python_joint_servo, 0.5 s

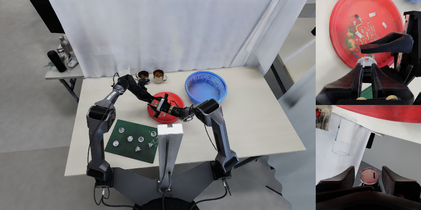R joints 29 128 -55 -29 -63 -7, 404 41 116, 57 81 -14, -81 51 -30, 48. L joints -19 121 -97 -31 64 30, 402 53 130, 0 -49 -87, -59 -71 39, 16. Camera -161 35 972, 53 -3 -85, -6 -100 0
right.servo_j([0.510, 2.228, -0.968, -0.501, -1.094, -0.124])
right.gripper.move(0.048)
left.servo_j([-0.330, 2.118, -1.688, -0.548, 1.116, 0.525])
left.gripper.move(0.016)

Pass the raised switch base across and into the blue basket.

right.servo_j([0.515, 2.228, -0.969, -0.494, -1.086, -0.115])
right.gripper.move(0.000)
left.servo_j([-0.330, 2.117, -1.688, -0.548, 1.117, 0.523])
left.gripper.move(0.000)
